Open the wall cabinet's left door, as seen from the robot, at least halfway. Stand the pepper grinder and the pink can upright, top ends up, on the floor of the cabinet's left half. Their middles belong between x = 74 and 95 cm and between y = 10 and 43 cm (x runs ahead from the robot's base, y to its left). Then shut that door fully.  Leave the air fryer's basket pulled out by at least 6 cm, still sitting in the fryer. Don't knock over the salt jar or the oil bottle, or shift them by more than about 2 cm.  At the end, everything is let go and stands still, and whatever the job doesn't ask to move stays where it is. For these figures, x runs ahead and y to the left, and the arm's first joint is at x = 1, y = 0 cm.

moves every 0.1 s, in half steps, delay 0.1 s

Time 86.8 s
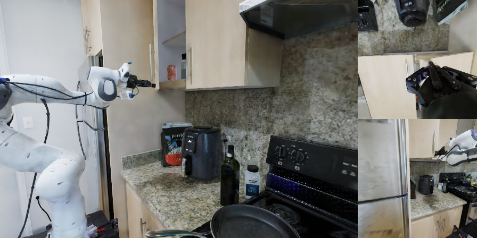C507 R466483514579515559440500580000e341504399

R593480530498490499500
R601478532498490499500
R610478537500490500500
R615478540501490498500
R596480537501492498500
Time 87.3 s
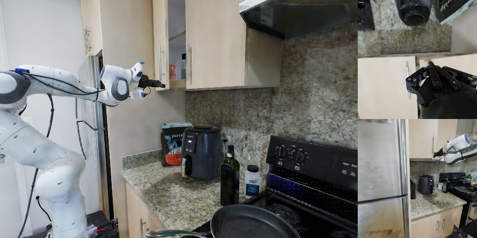C507 R480483518577517561438500578000e354494402

R591480537501492498500
R587478536501494496500
R584474533501494496500
R585474531501496496500
R569474520502498494500
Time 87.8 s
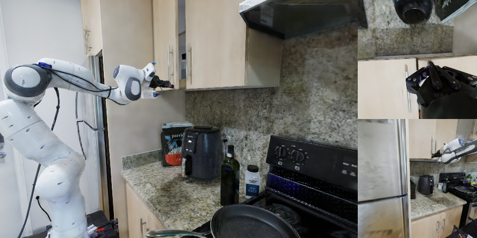C507 R492484524574519564434499575000e368488406

R566474517502498494500
R560474516502498494500
R551476511502498494500
R549476510502500494500
R548476508502500492500
